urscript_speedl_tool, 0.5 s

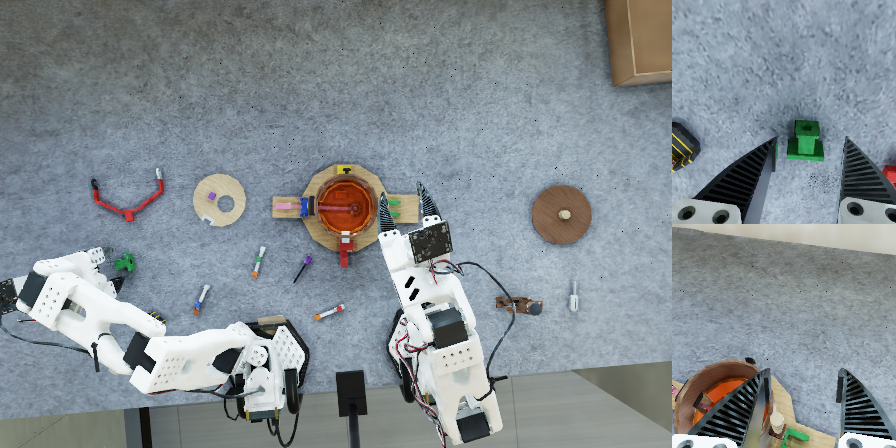R 72 558 32, -26 52 82, 95 -4 32, 33. L -317 660 -54, 2 100 2, -28 -1 96, 33. Camera 696, -1 100 1, 100 1 0

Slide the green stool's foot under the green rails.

speedl(in_tool([0.000, 0.000, 0.000, 0.00, 0.00, 0.00]), a=5) # right
rq_move(179) # right
speedl(in_tool([-0.001, 0.007, 0.043, -0.02, 0.02, 0.00]), a=5) # left
rq_move(182) # left
